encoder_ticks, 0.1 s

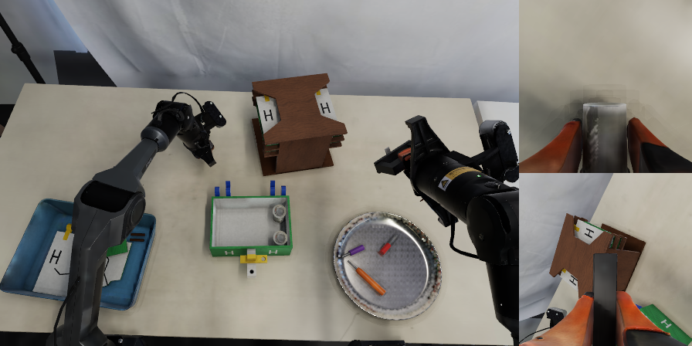R joints 7 67 -82 -4 68 72, 292 -250 398, 71 6 -70, -60 -46 -65, 14. L joints -16 141 -117 -8 57 43, 518 136 32, 21 -15 -97, -80 -59 -8, 29. Camera 7 -12 878, 46 -1 -89, 3 -100 2
2125,2806,1111,2008,2816,2872,14,1862,3656,722,1957,2691,2537,29

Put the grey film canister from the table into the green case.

2125,2806,1111,2008,2816,2872,0,1862,3628,693,1964,2732,2525,0
